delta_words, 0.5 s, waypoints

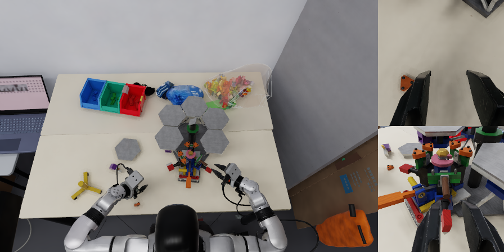R 121 953 313, -76 28 58, 61 -1 79, 19. L -183 1028 272, 52 70 50, 67 3 -74, 36. Camera 1102, 1 88 47, 100 -1 0

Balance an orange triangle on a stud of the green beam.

R right 0 tipaway 0 close 1 L left 57 down 23 away 22 tipnear 5 ccw 2 tipleft 3 open 1
